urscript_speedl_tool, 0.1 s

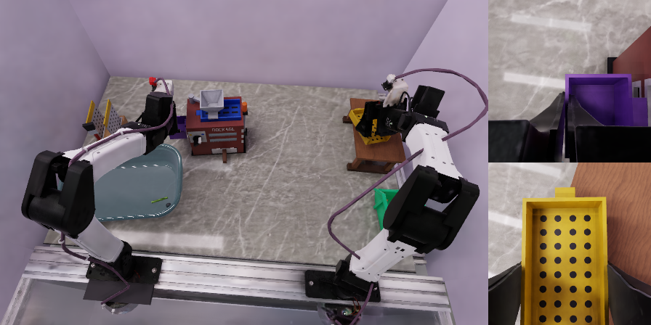R 396 689 532, -20 62 76, 97 5 22, 74. L -241 730 566, -9 57 82, 100 4 8, 3. Camera 849, 1 87 50, 100 -1 0

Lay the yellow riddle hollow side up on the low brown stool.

speedl(in_tool([-0.039, 0.064, 0.049, -0.22, 0.02, 0.12]), a=5) # right
rq_move(156) # right
speedl(in_tool([0.000, 0.000, 0.000, 0.00, 0.00, 0.00]), a=5) # left
rq_move(255) # left
